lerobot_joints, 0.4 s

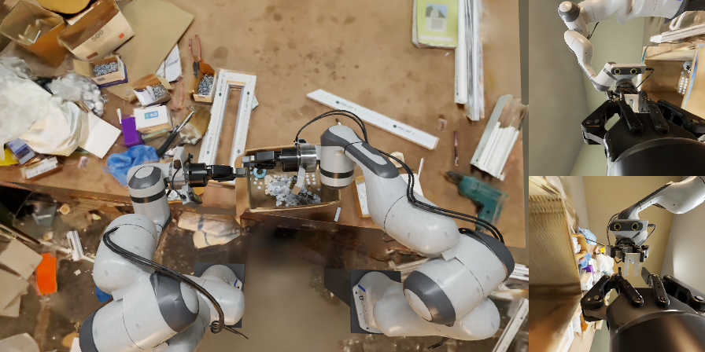R joints 17 10 17 -128 110 112 -53, 412 207 350, -9 100 0, 0 0 100, 50. L joints -10 -10 38 -150 -70 80 52, 376 212 349, 9 -100 1, 2 -1 -100, 34. Camera 174 135 1285, 20 1 -98, 4 -100 0
{"right_j1.pos": 16.6, "right_j2.pos": 9.8, "right_j3.pos": 16.9, "right_j4.pos": -127.9, "right_j5.pos": 109.6, "right_j6.pos": 111.6, "right_j7.pos": -52.7, "right_grip.pos": 57, "left_j1.pos": -10.1, "left_j2.pos": -9.8, "left_j3.pos": 38.1, "left_j4.pos": -149.7, "left_j5.pos": -69.6, "left_j6.pos": 79.8, "left_j7.pos": 52.0, "left_grip.pos": 39}

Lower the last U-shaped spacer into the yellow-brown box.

{"right_j1.pos": 15.7, "right_j2.pos": 8.9, "right_j3.pos": 16.2, "right_j4.pos": -129.0, "right_j5.pos": 108.5, "right_j6.pos": 110.3, "right_j7.pos": -52.3, "right_grip.pos": 66, "left_j1.pos": -9.3, "left_j2.pos": -8.3, "left_j3.pos": 39.2, "left_j4.pos": -148.1, "left_j5.pos": -68.2, "left_j6.pos": 77.9, "left_j7.pos": 52.7, "left_grip.pos": 0}
